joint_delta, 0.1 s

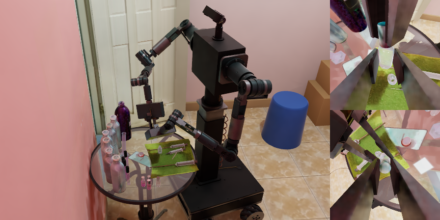R joints -36 93 28 -72 59 78 11, 414 88 130, 1 46 -89, 77 -57 -29, 15. L joints -99 -82 127 -115 -40 84 41, 415 115 99, 7 -66 -75, -100 -6 -4, 22. Camera 864 1539 1303, -28 -78 -56, -94 34 0

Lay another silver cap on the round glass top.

R524493470501525482272493 L501498501500500500497489
